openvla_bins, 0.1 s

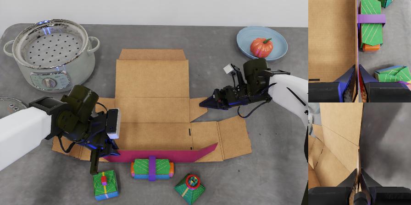R 151 7 774, -80 22 56, 58 8 81, 3. L -100 133 662, 48 51 71, 0 82 -58, 2. Camera 689, 1 -57 -82

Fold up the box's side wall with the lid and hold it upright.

129 129 126 139 121 124 0 128 128 128 128 128 128 0
